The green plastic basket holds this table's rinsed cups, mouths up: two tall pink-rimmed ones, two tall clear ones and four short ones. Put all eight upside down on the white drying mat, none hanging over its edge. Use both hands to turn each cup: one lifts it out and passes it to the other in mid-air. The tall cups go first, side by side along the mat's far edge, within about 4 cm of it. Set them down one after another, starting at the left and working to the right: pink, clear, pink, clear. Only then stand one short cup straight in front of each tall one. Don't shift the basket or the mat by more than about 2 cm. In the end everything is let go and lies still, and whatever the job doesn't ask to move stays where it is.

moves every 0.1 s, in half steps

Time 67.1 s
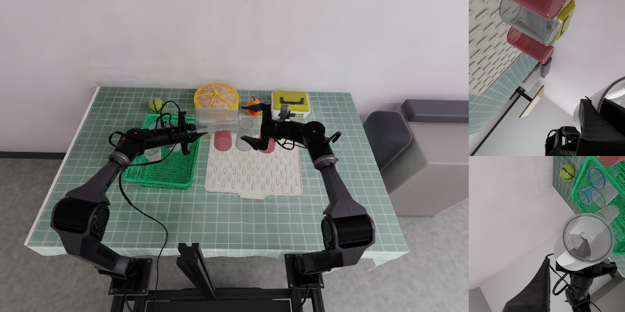C556 R512652384419533549502585447094 L481664387579533551494420560013

L509486498501502494490
L509486498501502494490
L508488497
L508488497
L506488498
R480508513500498500500 L506488498
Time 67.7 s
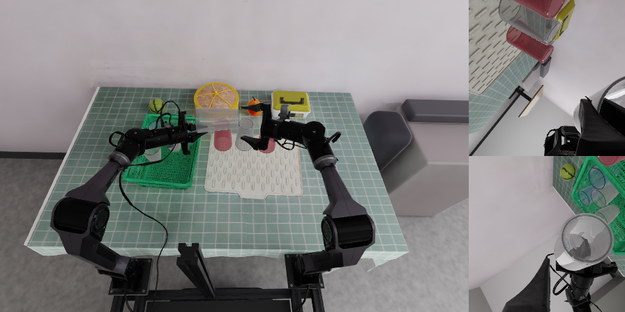C556 R512652384419532549502585447094 L482663387579533551494420560013

R462514527 L506488498
R443522541502496499500 L506488498
R436528552 L506488498
R449524545502496496500 L506490498
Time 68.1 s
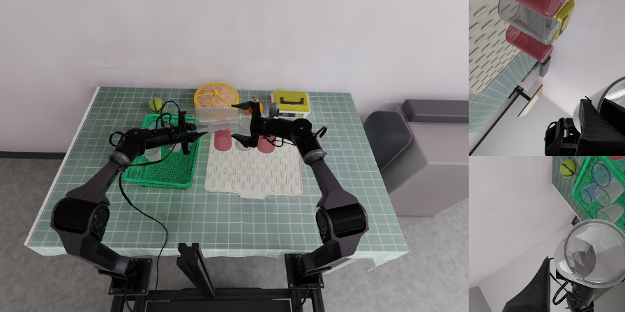C556 R503655389418533547503585447094 L482663387579532552493421560013

R463516534 L504492499
R482508519503498498460 L503494500
R493504513502500499460 L503494500
R499506511502500499472 L502494499
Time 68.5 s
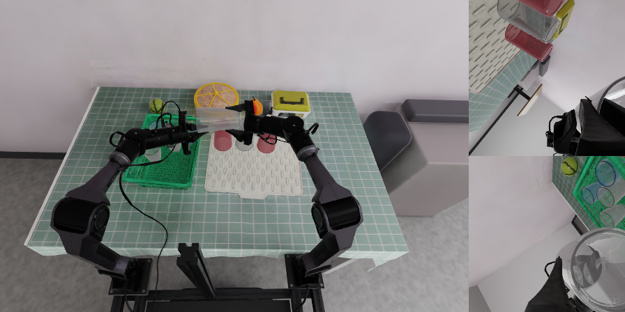C556 R500655391418532547503585447070 L482663387580532551493421560013

R499508508500498497483 L501494502
R499508508500498497483 L501494502
R498508507500498497483 L501494502
R498508507 L502494499502502499523
R499508508 L502494499502502499523
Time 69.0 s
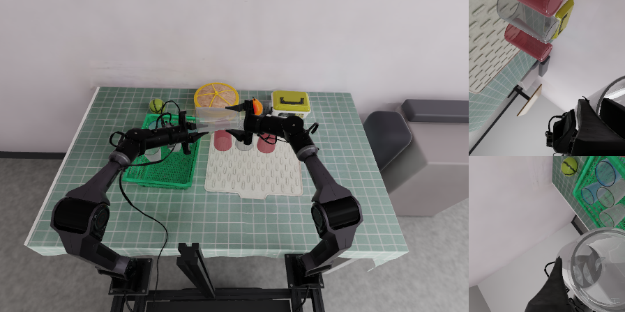C556 R500656391418532547504585447070 L482663387580531552492421560025

R498508507 L502494499502502499517
R499502506
hold
hold
hold
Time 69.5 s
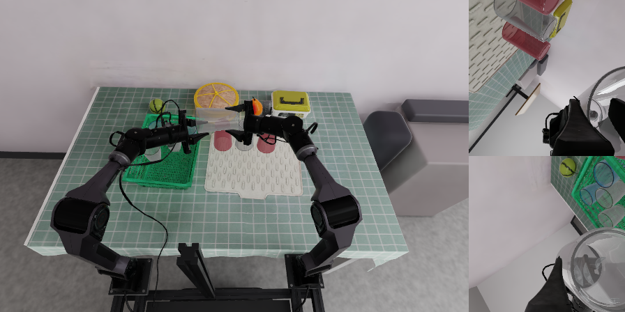C556 R500657392418533546504584447070 L482662387580530552492420560034

R505498504 L492500496
R512500503 L485500494
R525500503 L471498489
R539500505 L456496486
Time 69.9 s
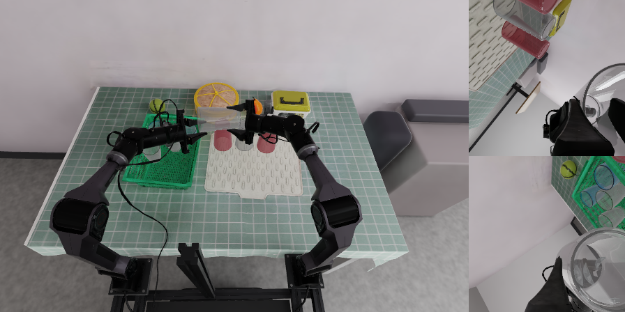C556 R502656393418533547504585447070 L480661386581529551492420559034

R554508504506498488490 L448504485500502510500
R561516501508494478490 L446514486502504519500
R573526499513490465490 L447524490503508530500
R580528499516486455490 L449526494505510536500
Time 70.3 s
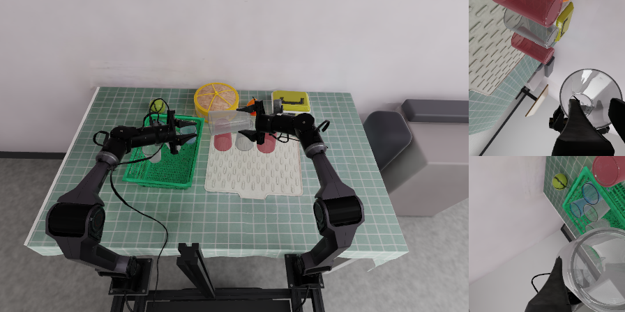C556 R510660394420539546512585449070 L473661385580534550499419558034

R585530502516486452490 L450526498509510541500
R588536503514486453490 L450532501507510542500
R567534501511490466490 L461528502506508534500
R568538506510492467490 L462532507504508532500
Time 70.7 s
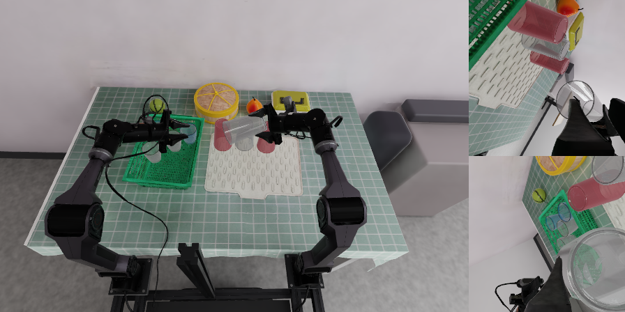C556 R524665393429555544538583458070 L465663384574548547521417552034

R570540509510490464490 L462538509506508534500
R566538507508490468490 L465538510504508532500
R570540509510490467490 L461540512506508534500
R576542510510490464490 L460542513507508538500
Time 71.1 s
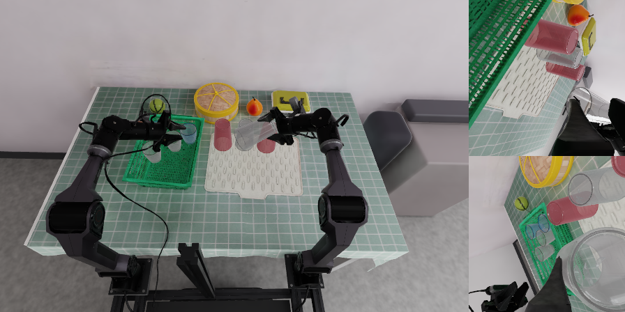C556 R534670394435563543551578463070 L461667385568557546535419547034

R569538510510490467490 L461540512506508534500
R573540512511490466490 L460542513505508536500
R577542514512490463490 L458544515507508538500
R568538513510490467490 L463540514506506534500
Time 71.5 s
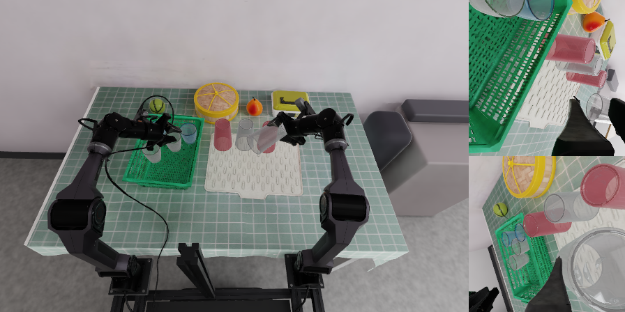C556 R546677397447572544568568472070 L455672386559568544554426541034

R571542516509490465490 L458542515507508535500
R574546521509490463490 L456544519508508537500
R565538518510490467490 L462538519507506532500
R568540526512490463490 L460540521510508535500
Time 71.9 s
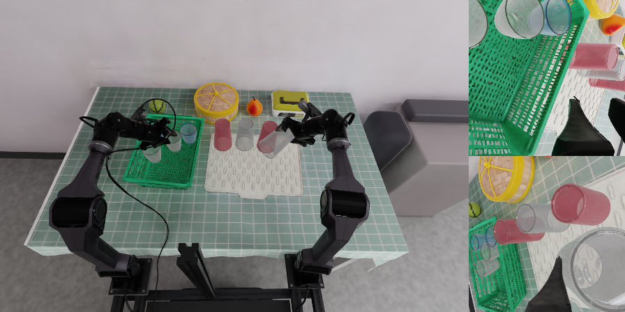C556 R556683399457579544581555479070 L449677387549576544568436535034

R573542535515490461490 L458542525512508541500
R559534530513494467490 L467534523511506534500
R558538536513494465490 L463538524511508537500
R556542543515492461490 L458542525513510540500
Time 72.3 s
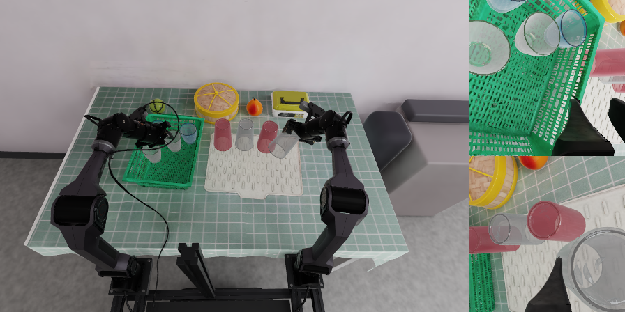C556 R565688404469582548590541486070 L444681389537581545581448528034

R551548556517488454490 L452548527514512547500
R542550564519488450490 L451554525514512550500
R523544568520486451490 L453556524514512550500
R510534568522488453490 L454554523512512549500
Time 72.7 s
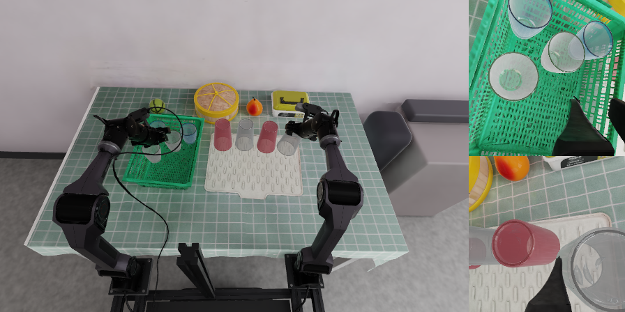C556 R571695412485583553597522494070 L438687392521585549592466519034

R506520551517490467490 L466540519510508535500
R501512544516492472490 L471536518510510535500
R496508541516494475490 L472536516510510535500
R498506537514496479490 L477534516509508531500
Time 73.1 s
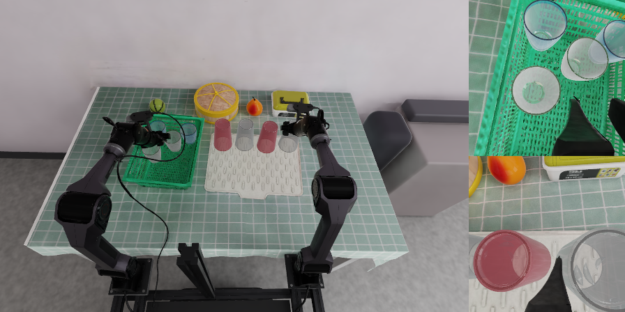C556 R571699420496581559600504501070 L433692394506585552599486511034

R500500526512498486490 L478532514509506528500
R502496516508500494490 L481530515508506524500
R504492512506500495490 L485526514507506522500
R505494509 L488524514506506518500
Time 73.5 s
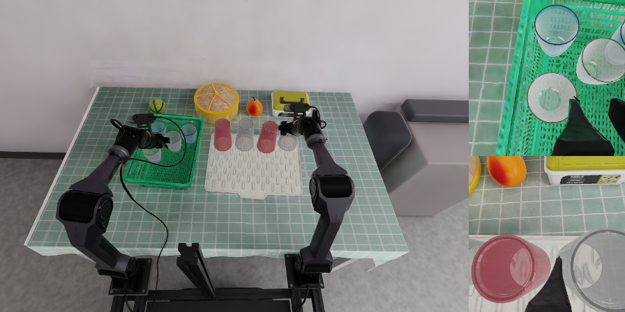C556 R570700421498580560600501502070 L430695395497583555600499507034

R503494508 L491524512505504516500
R503494508 L491524512507504515500
R503494508 L493526511507504515500
R503494508 L495522509505504514500
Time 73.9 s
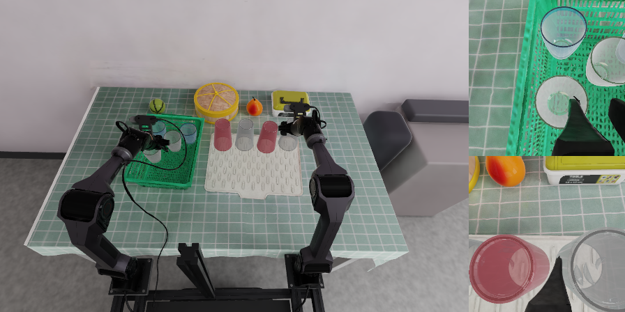C556 R570700421499580560600500502070 L428697396491582557600507505034

R503494508 L499518508503504508500
R503494508 L503512508
R502494506 L505512506
R501496504 L504512505
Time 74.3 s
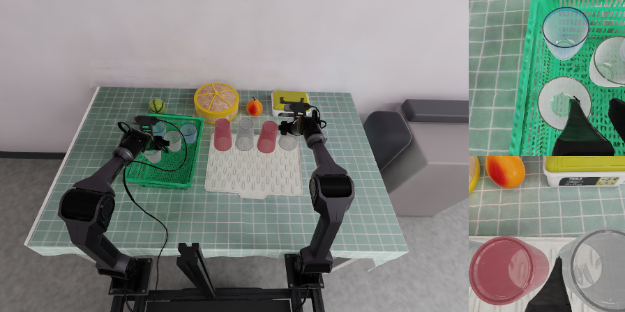C556 R571699422499579561600500502070 L427698396490581557599509505034

R501496504 L504510505
R501496504 L504510505
R501496504 L504512505
R501496504 L504510505
R502496503 L504510505
R502498503 L504512505
L504512505
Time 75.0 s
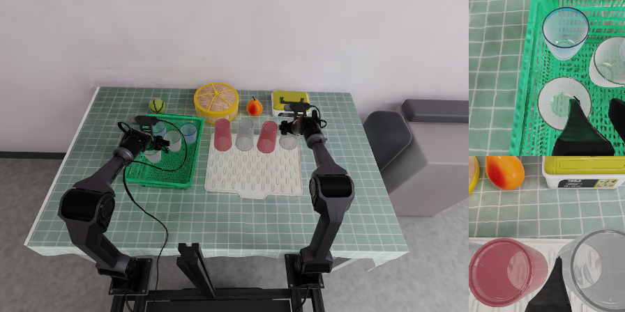C556 R571699422499579562600499502070 L427698396490581557599509505034

L504510505
L504512505
L504512505
L504512505
L504512505
L504512505
L502508503
L502506503
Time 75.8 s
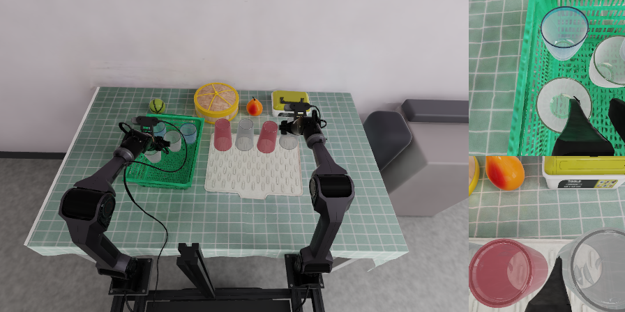C556 R571699423499579562600499502070 L428699396490581558599509504034

hold
hold
hold
hold
R499510498500502503490 L502516506
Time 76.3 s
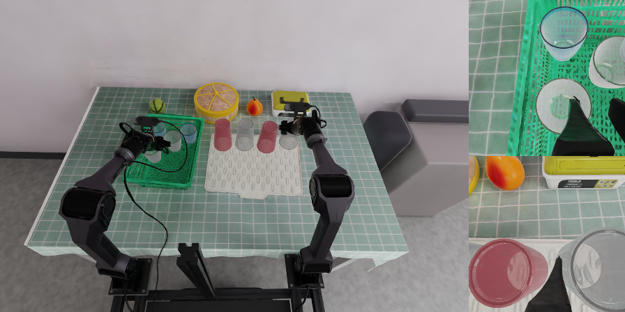C556 R571699423499579562600499502070 L428699397490581558599509504034

R499522496496506505490 L504534512
R499532493494506505490 L501552517
R498538491492506506490 L500562520
R498536491494506505490 L498560520
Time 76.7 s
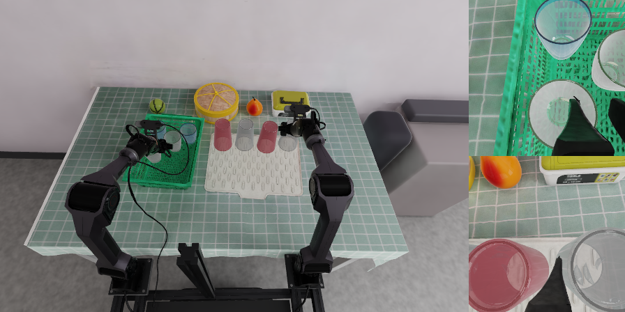C556 R571703422500580561600501499070 L428708399490581558599510503034

R499530493495506504490 L496554518
R499522493495504504490 L493538513
R501516494 L492526509
R501512494496500501518 L492512506503498500466
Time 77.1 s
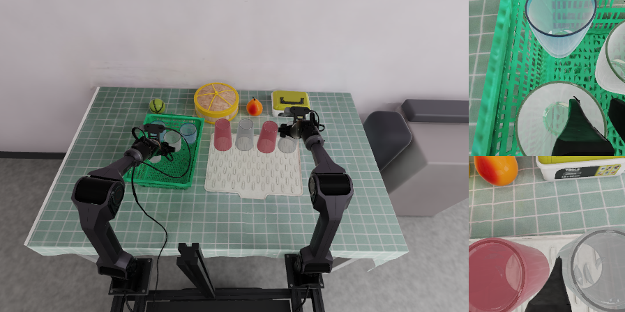C556 R571705422500580560600503497072 L429714401491581558599510503027

R498510494497500500518 L492504503503498500466
R498510494497500500513 L491500502500498500481
R498510494 L492502499500498500486
R501510492 L493502498498498501487
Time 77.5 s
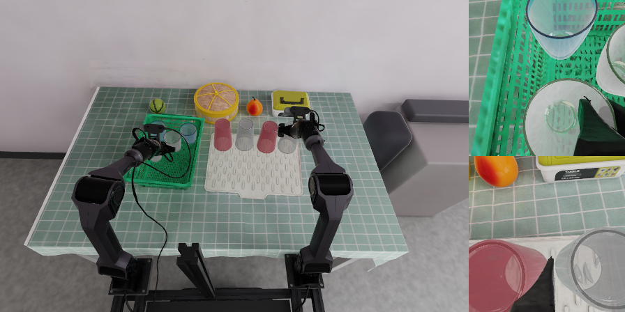C556 R571705422500580560600503497086 L429714402490580559599510503014

R501512492 L493502498500498500487
R500500487 L492492496
R501488484 L491480495
R500466477 L492458493
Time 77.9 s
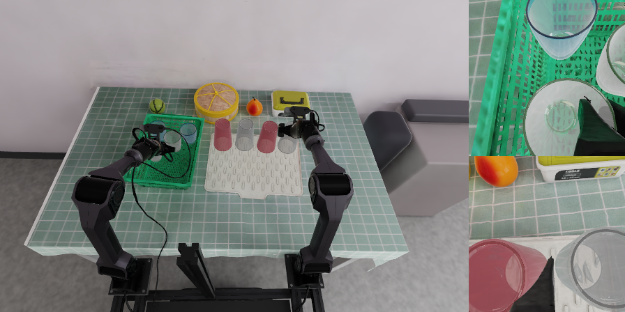C556 R571704422500580560600503497086 L429714401490580559599510503014

R500444470 L491436492
R492430463493502511500 L501414492497494490490
R483428458490504520500 L511404491497494477490
R469434453486508531500 L526402488495492464490
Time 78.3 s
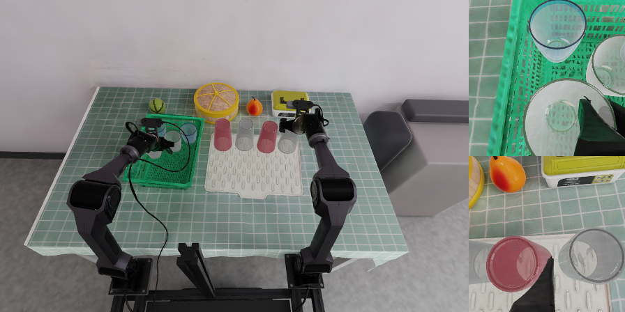C556 R569693418497580559600507496086 L431704400494582556600504504014

R458440449483510541500 L535404483491490456490
R451444447481512547500 L547406482490490452490
R446444446481512550500 L555406480491490449490
R437446445480512553500 L562406482492490448490
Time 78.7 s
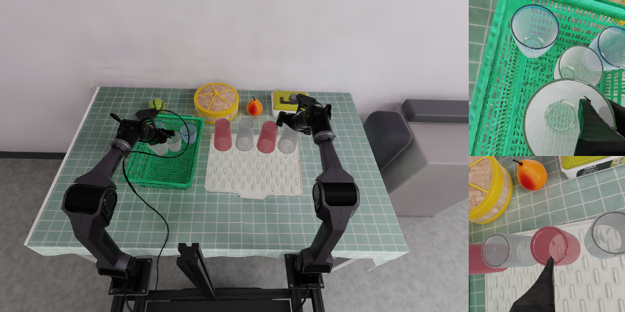C556 R561684412481582554595530488086 L438692398512585551597479511014

R430446445480512553500 L568404483492492448490
R428448447482510552500 L570406486494492449490
R427450448482510549500 L570408486495490451490
R443462458487506538500 L553428490496492462490
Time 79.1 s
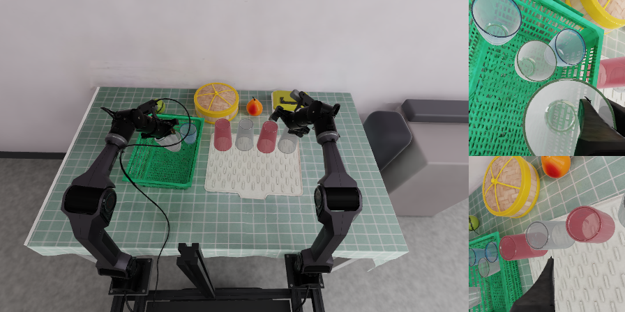C556 R550676406465579551583552478086 L448681397530582549588457518014

R440464458485504537500 L554430488496492462490
R433462456487504538500 L561426488495494458490
R440468458487502533500 L557434489496496465490
R434466455487504535500 L564430488495496461490
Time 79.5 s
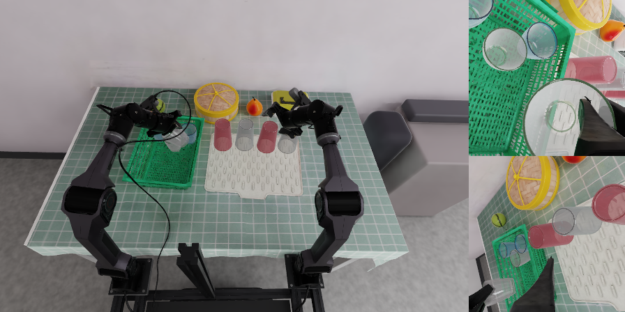C556 R541669401453573550571564473086 L456674397542577549578442524014

R430468453483504541500 L569430487495496458490
R443476458486504534500 L557440489496496465490
R438472459485504537500 L563440489495496461490
R433468459486506541500 L568434490494496456490
